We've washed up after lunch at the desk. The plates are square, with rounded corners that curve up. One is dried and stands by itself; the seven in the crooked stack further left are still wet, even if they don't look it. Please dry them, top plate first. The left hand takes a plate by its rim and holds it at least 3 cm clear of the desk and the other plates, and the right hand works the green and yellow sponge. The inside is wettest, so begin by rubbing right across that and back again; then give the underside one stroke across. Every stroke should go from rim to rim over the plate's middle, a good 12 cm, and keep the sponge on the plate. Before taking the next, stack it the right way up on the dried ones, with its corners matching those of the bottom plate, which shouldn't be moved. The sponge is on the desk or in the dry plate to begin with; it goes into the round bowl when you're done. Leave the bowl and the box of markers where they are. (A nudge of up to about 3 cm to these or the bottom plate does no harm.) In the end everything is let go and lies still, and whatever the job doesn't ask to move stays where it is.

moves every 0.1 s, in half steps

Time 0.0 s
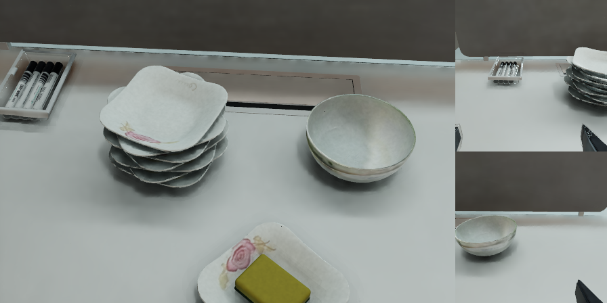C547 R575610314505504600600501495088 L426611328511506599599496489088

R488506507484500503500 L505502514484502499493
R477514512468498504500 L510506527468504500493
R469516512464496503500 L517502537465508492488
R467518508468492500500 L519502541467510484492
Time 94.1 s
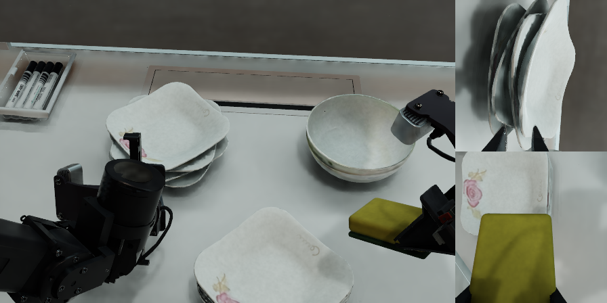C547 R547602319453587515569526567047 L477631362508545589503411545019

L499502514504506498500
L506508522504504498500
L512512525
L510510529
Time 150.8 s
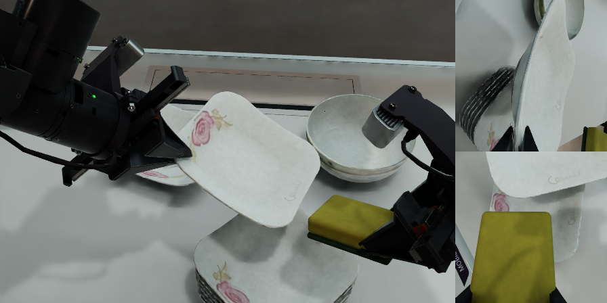C547 R536597315444581517561527575047 L492598340564572528573432506007

L518478467492524501494
R500500502 L514484471492522501494
R500502502502498498490 L514484473492520499494
R498502502 L514482473494520498494
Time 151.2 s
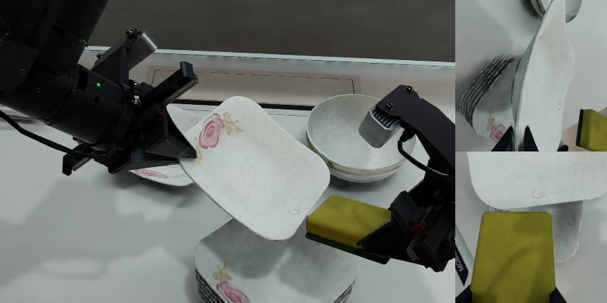C547 R536597315444581516560526575047 L494596337564574521576435501007

L514480471494520498494
R498500502 L514482471494520498494
R498500502502498498490 L514482471492520497494
L512486475492516497494
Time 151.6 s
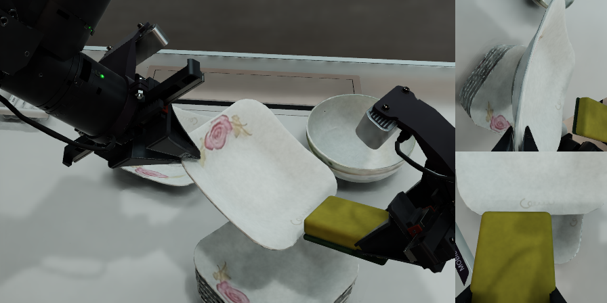C547 R535598315444581516560526576047 L495594335563576515577437495007

L511488479494510494494
L509492481494508494494
L509492483494506494494
L509490483494506494494
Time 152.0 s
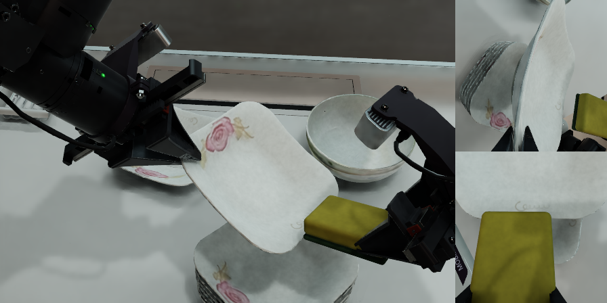C547 R535598315445582516560526576047 L495594334563576513577437494007

L509490485493506492494
L507492487496506494494
L503496492
hold
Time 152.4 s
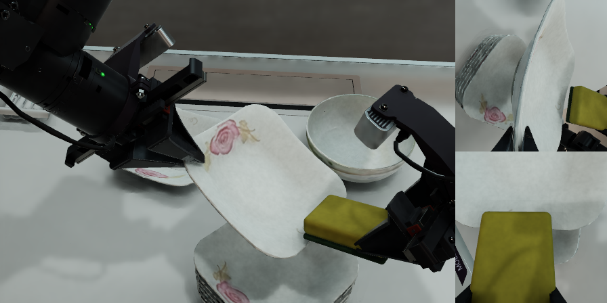C547 R535598315445582516560525576047 L496593333565575510576435494007

hold
hold
hold
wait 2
R496506504499498490490
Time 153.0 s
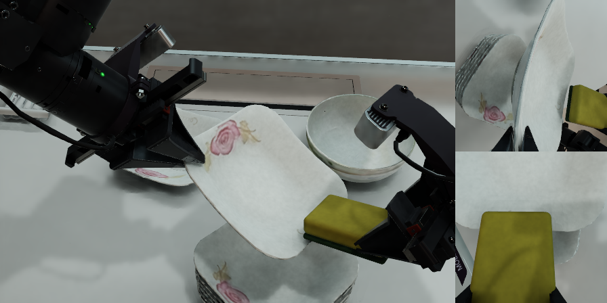C547 R535598315445582516560525576047 L496593332566575510575435493007

R494510506497494482490
R496514502497496486490
R498514498497500492490
R488514507
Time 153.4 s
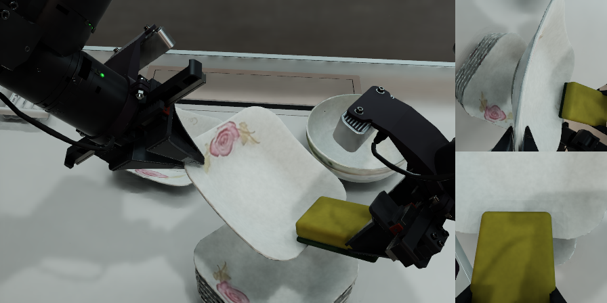C547 R533599317450586515558520579047 L496593332565575510576435493007

R477516516
R458516531
R447512540
R443498546 L504496502
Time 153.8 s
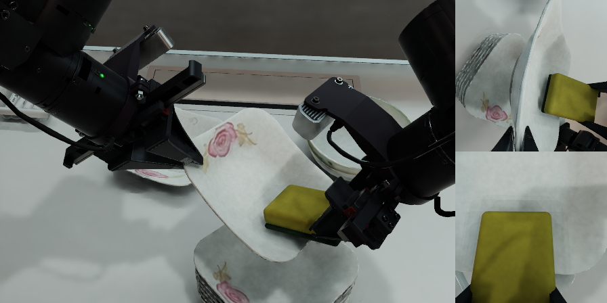C547 R525601323451586515558520579047 L495593332564576510576436494007

R449484548 L504498502
R464484533 L506496498
R466484528 L506496498
R460478535 L504498496
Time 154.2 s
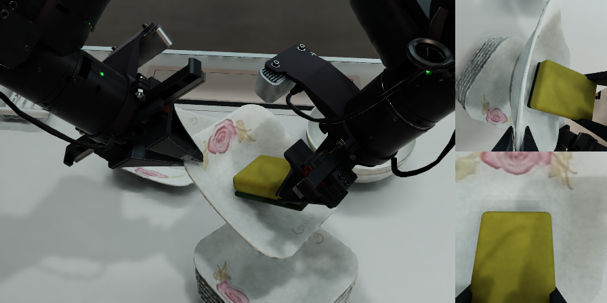C547 R517597330452586515559520578047 L495593333565575511576435494007

R466484530 L504498496
R472474528 L504498494
R472458534 L504498494
R476456530 L504498496
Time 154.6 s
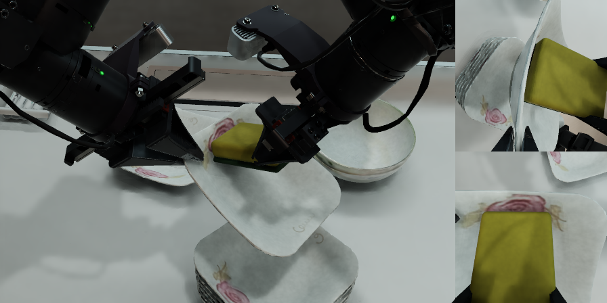C547 R513591337453587514560520578047 L496593333565575511576435494007

R478462524 L502500494
R488492507500500506490 L502500494
R497522490500502506490 L502502494
R510542475502502506490
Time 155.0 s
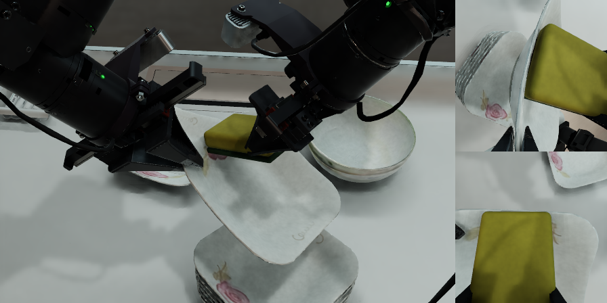C547 R512591337451586514559521578047 L495594332565576508576436495007

R522554468 L502494506
R516538477 L503492508506498496494
R524528474 L503492508504498496494
R539526459 L500494506
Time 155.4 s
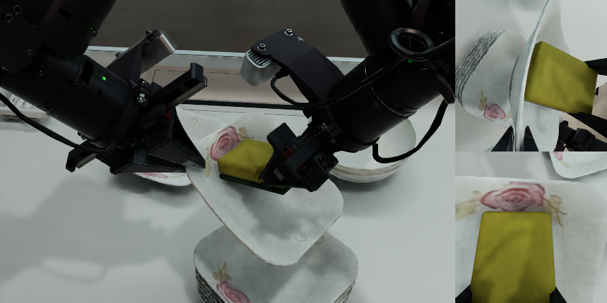C547 R515596333449585517560520578047 L496594332565575508576435494007

R537524459 L498494506
R543532455494500496490 L495496512504496502494
R550536448494500496490 L493500511504496504494
R541528457494500496490 L493500509504496504494
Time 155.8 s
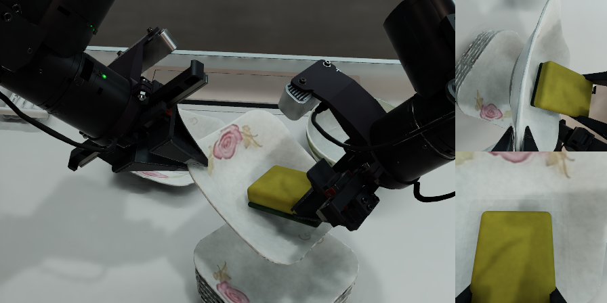C547 R523600325448584518560520578047 L497593331567574508574434494007

R545518457492500495490 L495502508
R555510450492500495490 L494502506
R556504448492500495490 L496504504
R545498459494498498490 L494508500
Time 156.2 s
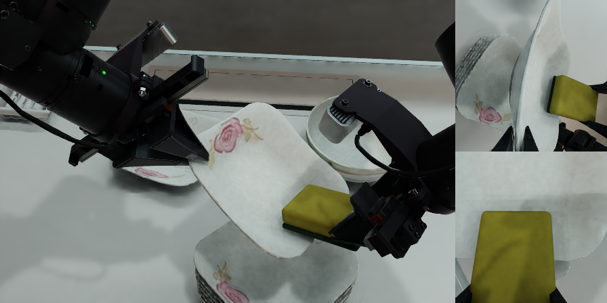C547 R531599319449584518560519578047 L497592332567574510574433492007

R540488465492498497490 L494510498
R536476469492498497490 L494510498
R531472482504498502490 L490506503498496504494
R526474494517498507490 L488504503498494504494
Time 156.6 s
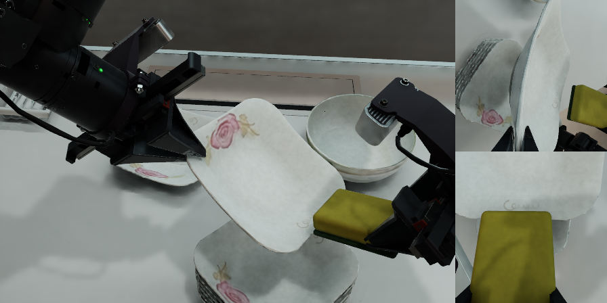C547 R538595316450585519560518578047 L496591334566574512575434493007

R518480505525498508490 L488494503498492500494
R513484513531496510490 L488486503498492494494
R512488521535496510490 L490482507497490488494
R510490525537494509490 L494478506495488482494
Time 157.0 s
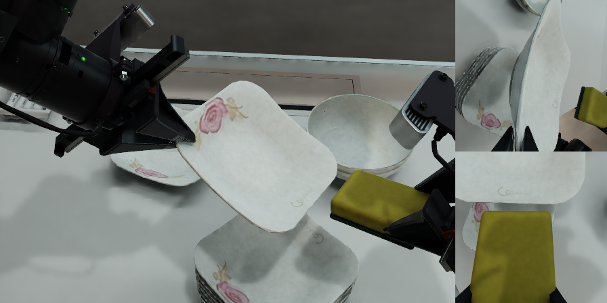C547 R541593318446577533558505581047 L493588336569571518572431497007

R506492530539494509490 L496474504494488478494
R502492532539492511490 L498472504494490476494
R496490534539492511490 L498470506494490476494
R493490537539492513490 L498470506494492476494
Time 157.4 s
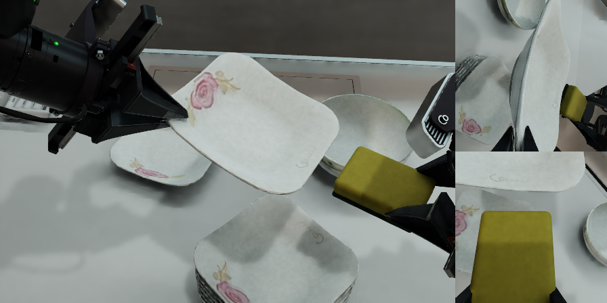C547 R542593323441565548556490582047 L492582338576561524562421504007

R487486539541494517490 L498468504494492476494
R483484541541494519490 L498468504492494476494
R475478544544492521490 L498470504492496478494
R473476544542494525490 L498472502493496480494
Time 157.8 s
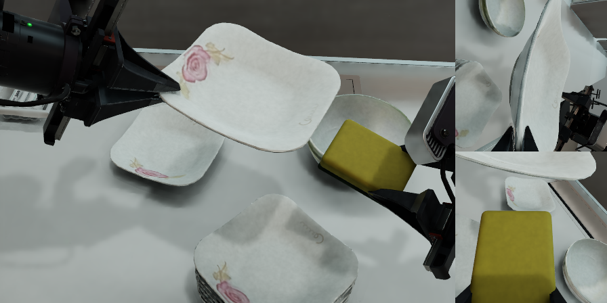C547 R540593329434548558554477581047 L491576340581552527552415508007

R469470544542492527490 L498472502493496482494
R467466540540492527490 L500472502495496482494
R478472526527494518490 L502484502495498488494
R481474521523496518490 L500488502495498492494
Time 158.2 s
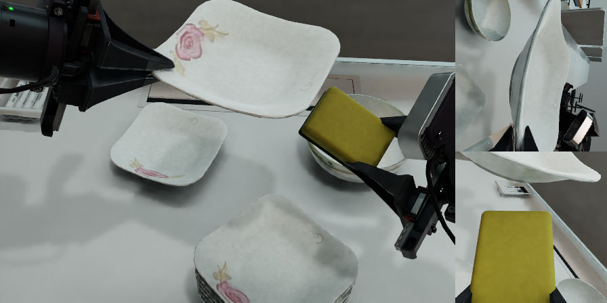C547 R535590337427524564555466576047 L490571341585544530543410512007

R481478519521494519490 L500490500495498492494
R479480520521494519490 L500486502495498492494
R485480513517496513490 L502488500497500492494
R489482511515496511490 L502494500
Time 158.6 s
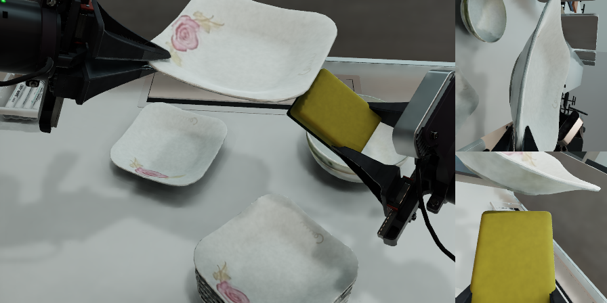C547 R532587340423510563556463574047 L489569342585542531539409515007

R491486509513496511490 L502494498498500496494
R489486509513496513490 L502494498
R489484509513496513490 L502492500498500496494
R491484509513498511490 L502494502
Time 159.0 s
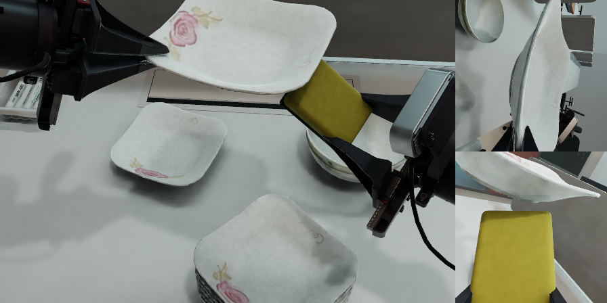C547 R529586342421501562557461573047 L489567342585541532538409516007

R492486507511498509490 L502494500498500496494
R496490502507498508490 L502496500
R500494500
L504500498
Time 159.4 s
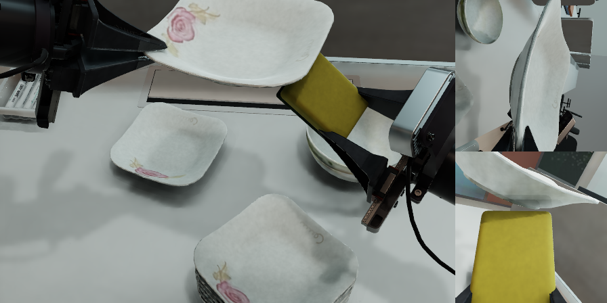C547 R529585343421496561557460572047 L489567343585540533537408517007

L504500496
L504500496
L504502498
L504502498
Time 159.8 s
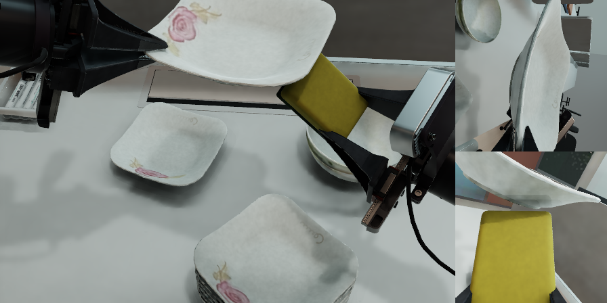C547 R529585343421495560557460572047 L489566343586540532536408516007

hold
hold
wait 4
R500488504
R503476510500502500490
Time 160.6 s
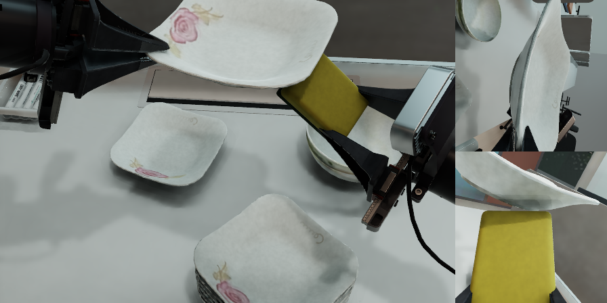C547 R529584343421495560557460572047 L489567342586540532536408517007

R503468508
R502470504
R484498503502510506490
R466522502509518513490 L498504500
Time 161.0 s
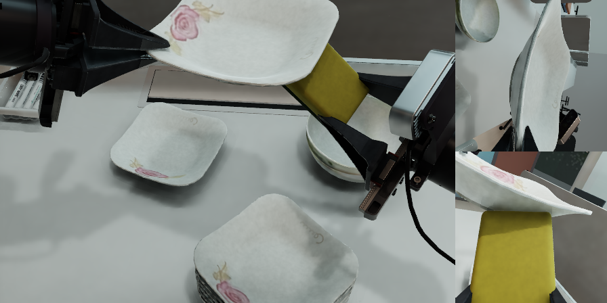C547 R527582344423494564561462570047 L489566343586539532536408516007

R452528503513522517490 L498504500
R448518506515524519490
R454498507517528519490
R456486507517526519490
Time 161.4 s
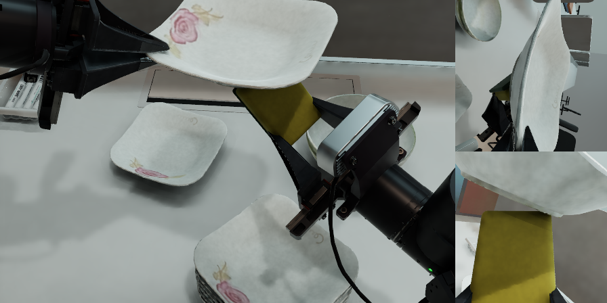C547 R516588344433482572573464559047 L489567342586540532536408517007

R461482509515528519490
R461484509515528519490
R448482508511528513490
R440482506505526508490
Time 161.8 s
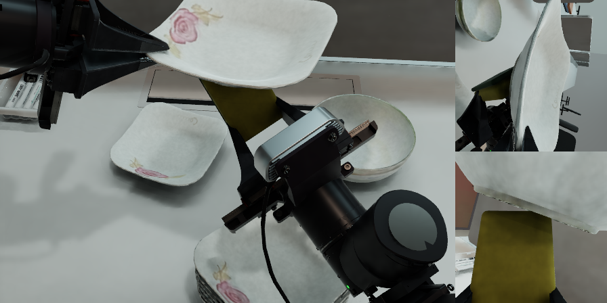C547 R508588346446474580583469546047 L489567342586540532536408517007

R460484503502518504490
R470490500502516502490
R468492500502520502490
R458492499500522502490
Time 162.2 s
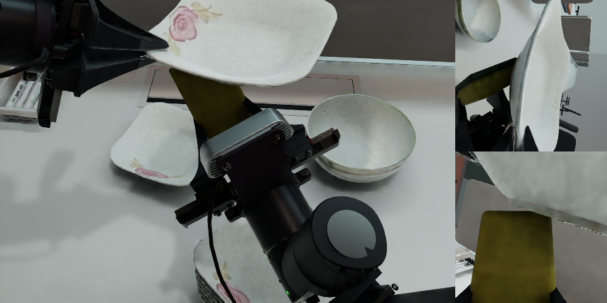C547 R499588346458474587589471535047 L489566343586539532536408516007

R460492499500524504490
R458478501498526504490
R450464500498524502490
R444450500498524502490 L502502496
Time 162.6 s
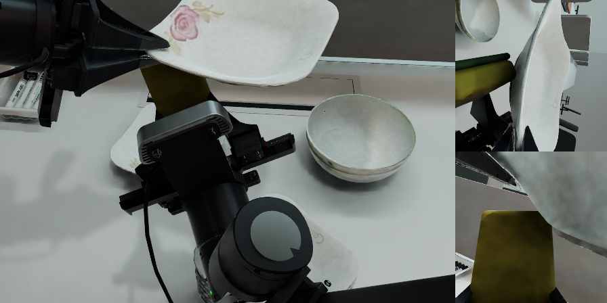C547 R490584346472475593594473521047 L489566342587539531536408516007

R452452503496528502490
R470496502498520500490 L496504504
R484532499500510500490 L496504504
R501550484490494495490 L500506506500494498494
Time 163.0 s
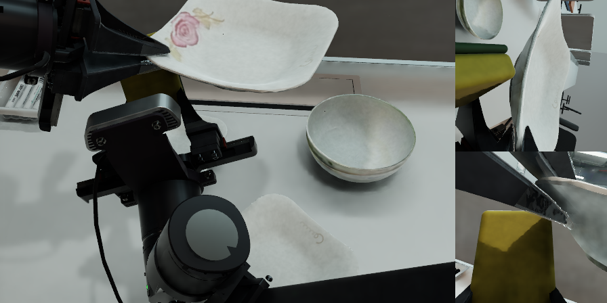C547 R484586347481477596596473512047 L489568342586540531536409518007

R510544467479482489490 L508504505501492492494
R521528452473474490490 L512506505501488486494
R526526444471470490490 L517502507503486484494
R534526439471468490490 L515506511505480488494
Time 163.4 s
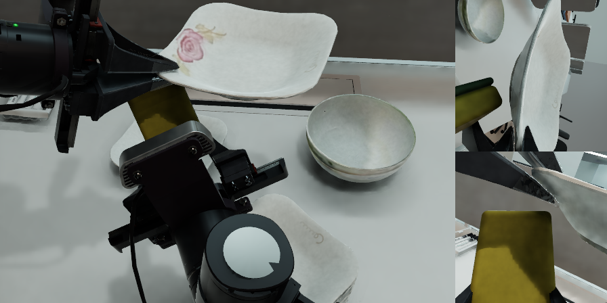C547 R490591338466494594591471531047 L491573343585537536531408523007

R538522439471468490490 L513510515507476491494
R527514458479478493490 L509504513508480493494
R531512460477478494490 L505508516516478501494
R541512453475474492490 L505516516523476510494
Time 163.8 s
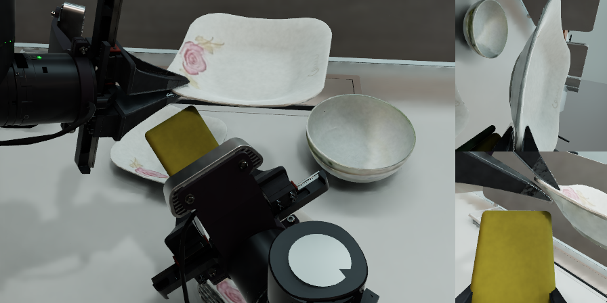C547 R497592329452509587583473548047 L493579344580537548529407523007

R535504461480480495490 L503512516521478511494
R537508461476480496490 L501520512523488516494
R549508456472478496490 L501528508526496524494
R540504465476482498490 L502520504521498521494
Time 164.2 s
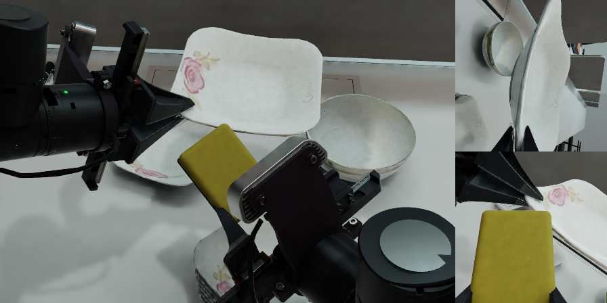C547 R506591322442520579576480561047 L493586345572542556540410516007

R542512469470486498490 L504526496515510519494
R554510468464490499490 L505540488510522521494
R544498475474494500490 L507532487507520516494
R545504479470494498490 L510536477499526510494
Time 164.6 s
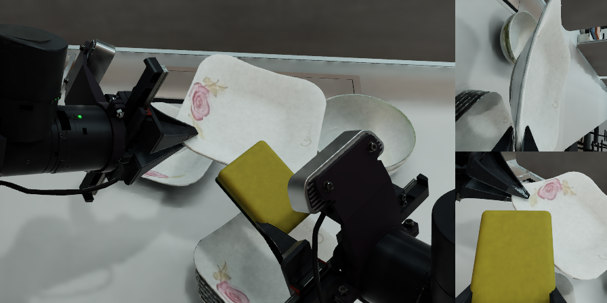C547 R515592317438534571573492567047 L494594342572549550552415509007

R559508482462498495490 L514536471494534504494
R545504485472498496490 L512526475496526500494
R543508483470498494490 L512530469494528498494
R557510486461498493490 L514534467492534495494
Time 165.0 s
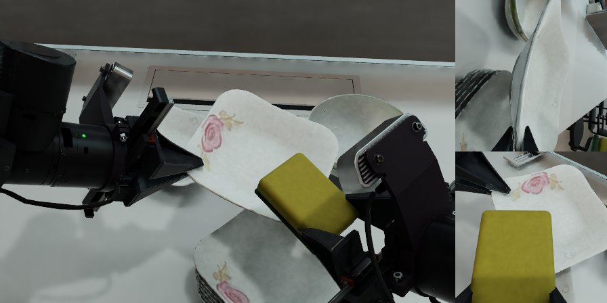C547 R525592316440549564574504567047 L496601337578552534554416505007

R571504487457496489490 L519542459489542491494
R563512482457492489490 L517542459489540489494
R537512481469490492490 L514518471495528490494
R531510482473488492490 L512510477499524488494
